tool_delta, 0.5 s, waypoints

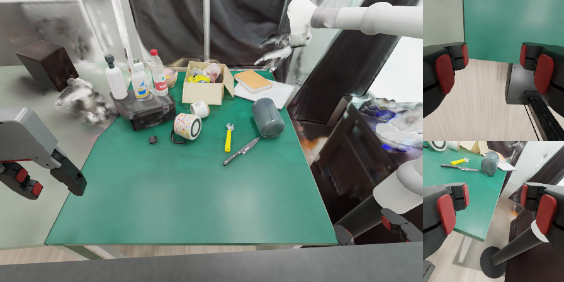R 414 557 195, -7 37 93, 91 -35 21, 106. L -457 545 294, 0 100 -1, 100 0 6, 106. Base. Head -3 48. Camera 764, 0 74 67, 100 0 0

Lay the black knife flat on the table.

R500500500 L500499500500500501500 B524507500 E500499
